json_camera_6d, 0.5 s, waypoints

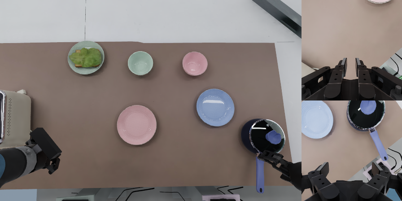R 397 216 532, -1 16 99, 75 66 -10, 85. L -343 183 577, -5 17 98, 67 74 -9, 18. Camera 869, 1 -18 -98
{"right": {"position": [0.397, 0.216, 0.532], "rotation": [0.664, -0.737, 0.129, 0.748, 0.657, -0.097], "gripper": 0.085}, "left": {"position": [-0.343, 0.183, 0.577], "rotation": [0.742, -0.653, 0.150, 0.668, 0.739, -0.089], "gripper": 0.018}}

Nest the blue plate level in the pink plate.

{"right": {"position": [0.397, 0.216, 0.532], "rotation": [0.664, -0.737, 0.129, 0.748, 0.657, -0.097], "gripper": 0.085}, "left": {"position": [-0.409, 0.225, 0.533], "rotation": [0.667, -0.727, 0.163, 0.745, 0.652, -0.140], "gripper": 0.018}}
